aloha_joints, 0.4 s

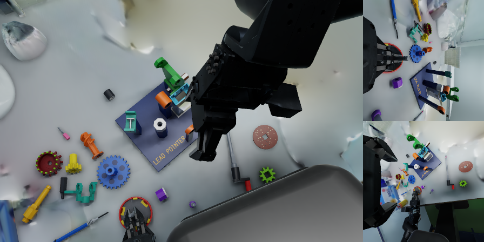R joints -90 -39 82 -121 46 -71 33, 273 -19 354, -6 38 -92, -94 30 18, 107. L joints 56 22 -20 -109 9 -12 24, 168 182 51, 86 -4 -50, -5 -100 0, 11. Camera 164 42 907, 23 -9 -97, -36 -93 0
[0.969, 0.390, -0.351, -1.911, 0.149, -0.216, 0.415, 0.10, -1.568, -0.680, 1.440, -2.107, 0.804, -1.248, 0.580, 1.00]

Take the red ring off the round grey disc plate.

[0.999, 0.405, -0.345, -1.970, 0.149, -0.187, 0.426, 0.00, -1.569, -0.678, 1.441, -2.107, 0.805, -1.246, 0.579, 1.00]
